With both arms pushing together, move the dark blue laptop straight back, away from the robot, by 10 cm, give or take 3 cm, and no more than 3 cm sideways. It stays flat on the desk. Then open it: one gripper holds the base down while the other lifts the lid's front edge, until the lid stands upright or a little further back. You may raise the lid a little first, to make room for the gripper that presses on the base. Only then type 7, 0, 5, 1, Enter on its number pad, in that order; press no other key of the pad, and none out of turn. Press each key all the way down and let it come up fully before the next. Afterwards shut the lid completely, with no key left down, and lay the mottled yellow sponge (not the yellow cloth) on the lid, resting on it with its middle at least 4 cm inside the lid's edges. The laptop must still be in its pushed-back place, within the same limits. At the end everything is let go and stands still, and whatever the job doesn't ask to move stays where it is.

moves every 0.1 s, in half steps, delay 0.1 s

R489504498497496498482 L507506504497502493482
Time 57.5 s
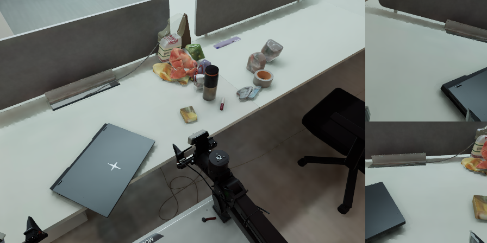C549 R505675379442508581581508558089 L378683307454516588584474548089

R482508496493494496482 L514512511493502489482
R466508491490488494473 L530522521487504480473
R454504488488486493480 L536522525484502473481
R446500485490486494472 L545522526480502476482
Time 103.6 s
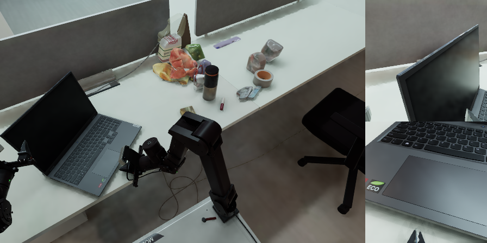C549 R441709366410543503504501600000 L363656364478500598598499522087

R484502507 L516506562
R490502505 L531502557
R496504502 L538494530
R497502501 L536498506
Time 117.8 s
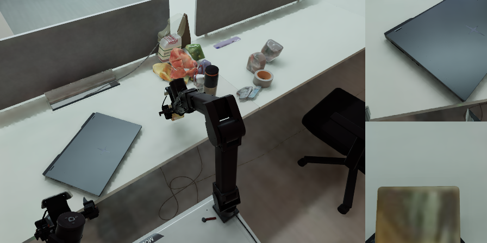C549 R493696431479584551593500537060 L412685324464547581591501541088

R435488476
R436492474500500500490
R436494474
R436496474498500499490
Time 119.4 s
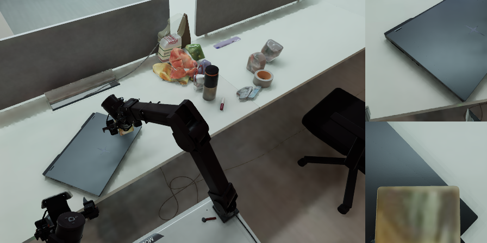C549 R438695410476584549590500544060 L412685324464547581591501541088

R439520477501498498490
R441522478
R451524481
R458526484
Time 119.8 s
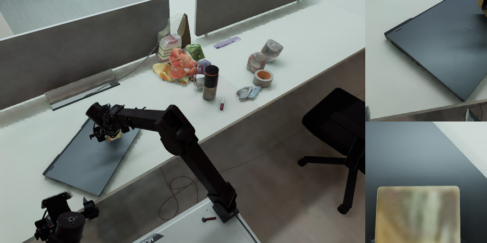C549 R426700405475584548589500546060 L412685324464547581591501541088

R481524493
R496522500
R501508506504502500529
R502502508503500499529
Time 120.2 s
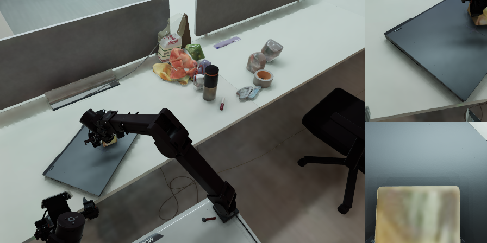C549 R423704404475584548589500546064 L412685324464547581591501541088

R503498507503500499524
R501498506503500499506
R501498506
R502498504
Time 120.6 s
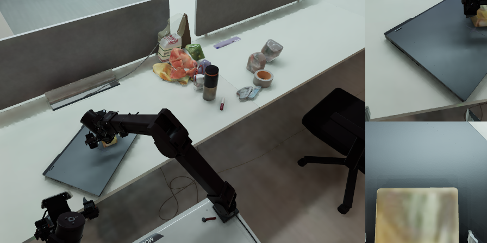C549 R424705404475584548589500546087 L412685324464547581591501541088

R502498504
R506478501504502500500
R510456499506502501500
R521422492511500505500
R530396486515500507500
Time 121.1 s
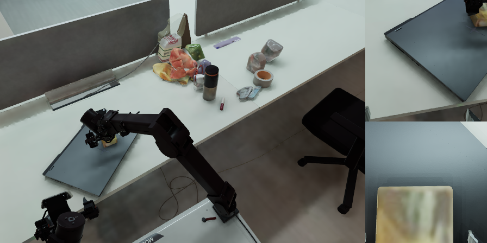C549 R425699403474583550589500546087 L412685324464547581591501541088

R544396475519500507500
R557408469519502507500
R555426468517502506500
R547434473515502507500
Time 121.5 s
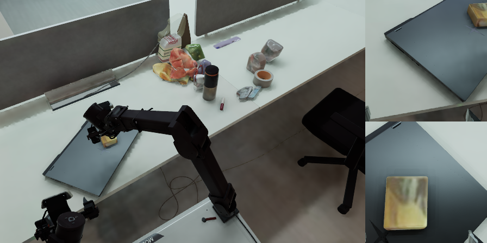C549 R435681397470576558589500546087 L412685324464547581591501541088

R526460488510500504500
R510482499506500501500
R505496503
R504496505
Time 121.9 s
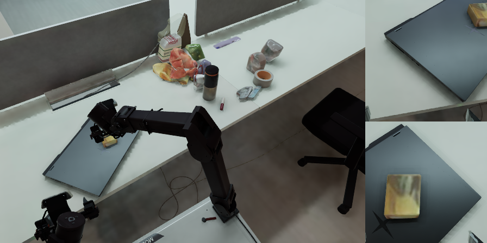C549 R438677395469574560589500546087 L412685324464547581591501541088

R502492504
R502492504
R502492504
R502492504
R502492504
R502494504
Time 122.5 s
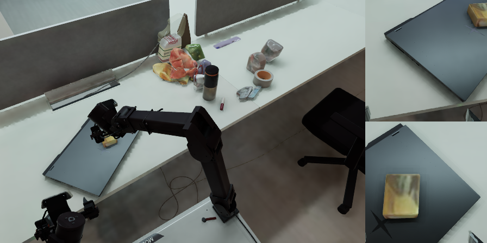C549 R438677395469573561589499546087 L412685324464547581591501541088

R501496503
hold
hold
hold
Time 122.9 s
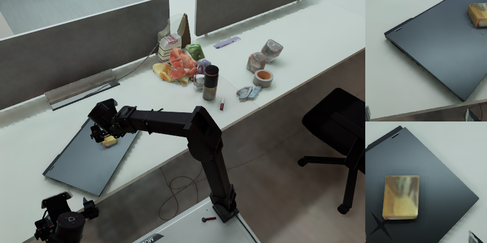C549 R438676395469573561589499546087 L412685324464547581591501541088

hold
hold
hold
hold
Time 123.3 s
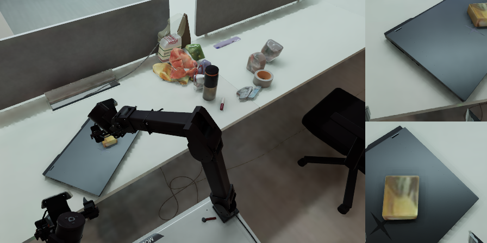C549 R438676395469573561589499546087 L412685324464547581591501541088

hold
hold
hold
hold
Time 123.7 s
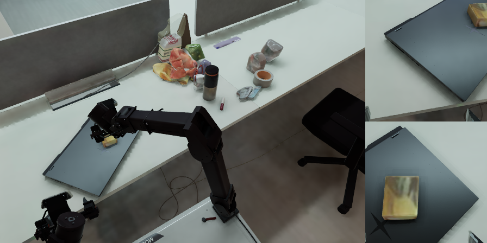C549 R438676395469573561589499546087 L412685324464547581591501541088

hold
hold
hold
hold
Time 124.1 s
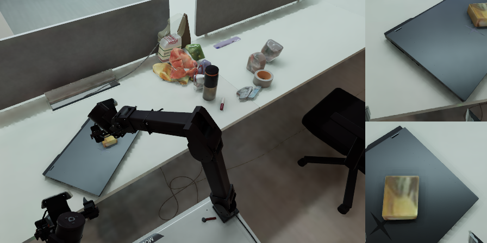C549 R438676395469573561589499546087 L412685324464547581591501541088

done
